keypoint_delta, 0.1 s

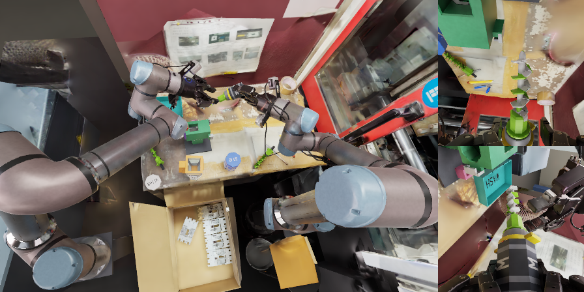R 148 706 496, -72 35 60, -47 -88 -5, 51. L 53 722 479, 83 54 13, -21 8 97, 51. Camera 982, 9 94 34, 100 -10 0

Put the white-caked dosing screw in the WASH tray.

R500500500481463498519536502 L529520505502499493500497502
